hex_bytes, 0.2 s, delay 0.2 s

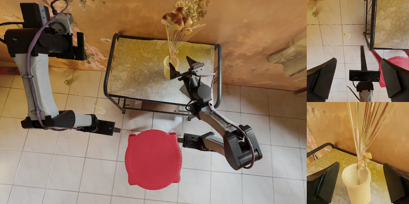R 139 669 352, -37 -20 91, 92 1 38, 87. L -322 594 340, 5 87 50, 99 1 -12, 87. Camera 1574, 2 97 22, 100 -2 0

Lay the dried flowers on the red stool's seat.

7C680E8C37FD7FC856000800800800800800800000
